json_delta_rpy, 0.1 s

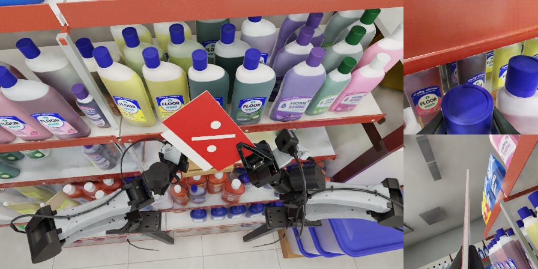R 77 -50 504, 25 64 73, 93 5 -36, 3. L 225 96 231, 88 -45 -12, -45 -89 0, 30. Camera -136 41 959, 48 -1 -88, -3 -100 -1

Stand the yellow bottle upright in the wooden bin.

{"right": {"grip": 0.00}, "left": {"position": {"x": 0.1, "y": 0.0, "z": 0.6}, "grip": 0.47}}
